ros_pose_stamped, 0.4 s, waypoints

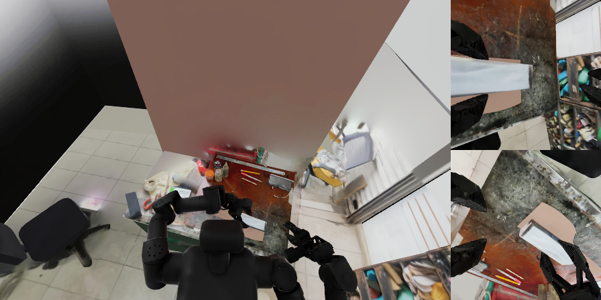R 225 -343 121, 57 26 -78, 70 33 63, 47. L 287 -163 45, -20 -60 -77, -95 31 0, 58. Camera -108 -12 1156, 64 0 -77, 3 -100 2
right_pose: {position: {x: 0.2246, y: -0.3434, z: 0.1210}, orientation: {x: 0.506, y: 0.796, z: 0.280, w: 0.180}}
right_gripper: {position: 0.0471}
left_pose: {position: {x: 0.2866, y: -0.1631, z: 0.0448}, orientation: {x: 0.552, y: -0.762, z: 0.197, w: 0.274}}
left_gripper: {position: 0.0577}

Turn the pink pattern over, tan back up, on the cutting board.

right_pose: {position: {x: 0.2246, y: -0.3435, z: 0.1210}, orientation: {x: 0.506, y: 0.796, z: 0.280, w: 0.179}}
right_gripper: {position: 0.0483}
left_pose: {position: {x: 0.2846, y: -0.1647, z: 0.0333}, orientation: {x: 0.550, y: -0.763, z: 0.198, w: 0.275}}
left_gripper: {position: 0.0167}
